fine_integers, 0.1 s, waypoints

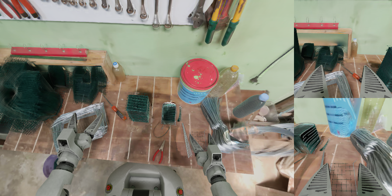R 458 -309 25, 78 5 -62, 6 -100 0, 88. L 514 241 181, 90 3 -44, 2 -100 -1, 119. Base. Camera 322 -86 857, 39 7 -92, 4 -100 -6
45779,-30898,2547,-28004,-829,-13519,8789,51413,24128,18136,-26429,-200,-16503,11853,0,0,0

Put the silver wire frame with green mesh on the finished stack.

45749,-30889,2449,-28019,-829,-13493,8785,51399,24129,18177,-26423,-200,-16513,11853,-35,0,0
